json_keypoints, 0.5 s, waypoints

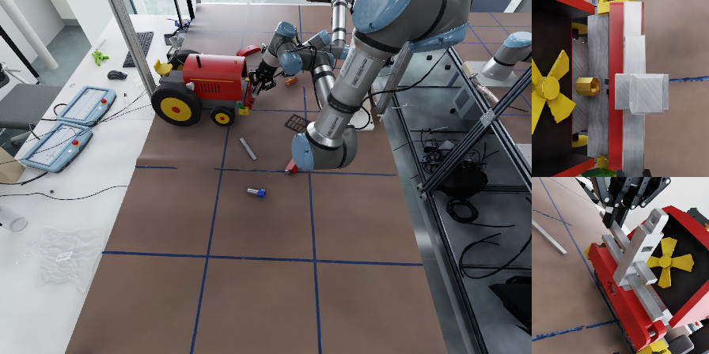R 377 -114 155, 82 46 -34, 56 -49 67, 30. L 458 84 196, 40 -2 -92, -91 7 -40, 18. Camera 375 1114 1009, 2 -56 -83, -100 -3 0
{"right": {"points": [278.4, -169.4, 195.8, 362.6, -101.6, 138.1, 390.6, -126.3, 171.5]}, "left": {"points": [410.1, 86.1, 305.5, 440.9, 85.5, 188.0, 475.5, 82.9, 203.2]}}

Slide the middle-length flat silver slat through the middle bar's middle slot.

{"right": {"points": [278.4, -169.4, 195.8, 362.8, -101.7, 138.3, 390.5, -126.2, 171.4]}, "left": {"points": [408.0, 62.8, 305.4, 447.0, 61.6, 191.4, 465.4, 60.2, 199.5]}}
